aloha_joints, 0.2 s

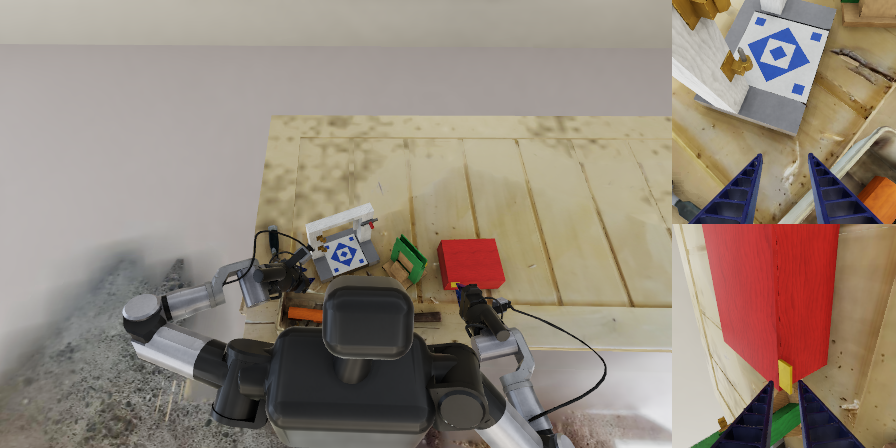R joints 33 -47 -12 -132 -40 33 12, 336 -359 80, 79 3 -61, -61 -3 -80, 23. L joints -40 80 -50 -133 53 42 65, 364 131 110, 44 -49 -75, -74 -67 0, 40. Camera -134 11 1269, 51 3 -86, 2 -100 -2
[-0.696, 1.401, -0.876, -2.316, 0.927, 0.729, 1.130, 0.39, 0.572, -0.820, -0.203, -2.302, -0.691, 0.570, 0.208, 0.22]

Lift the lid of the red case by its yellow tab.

[-0.696, 1.401, -0.876, -2.316, 0.927, 0.728, 1.130, 0.39, 0.513, -0.810, -0.173, -2.264, -0.679, 0.583, 0.213, 0.20]
